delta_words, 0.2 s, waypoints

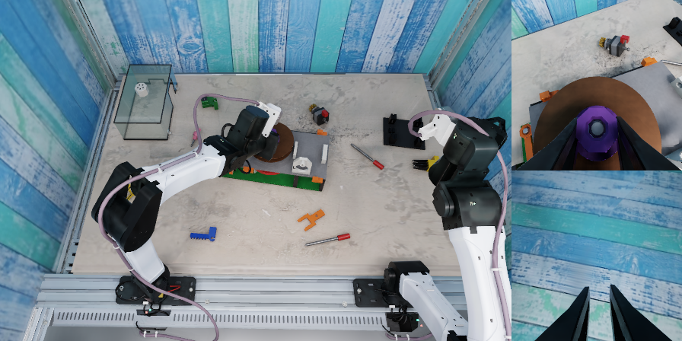R 457 559 412, 75 13 65, -1 -98 20, 18. L 26 791 564, 42 61 67, 85 -2 -52, 32. Camera 949, -1 87 49, 100 2 0

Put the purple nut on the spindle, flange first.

R right 0 tipaway 0 open 1 L right 2 near 1 tipaway 1 cw 15 tipleft 1 close 32
